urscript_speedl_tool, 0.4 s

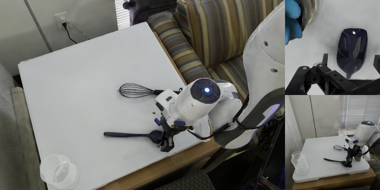R 64 853 299, -25 97 1, -5 0 -100, 80. Camera 875, 0 88 48, 100 0 0

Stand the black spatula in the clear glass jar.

speedl(in_tool([-0.001, 0.000, 0.000, 0.00, 0.00, 0.00]), a=5)
rq_move(23)
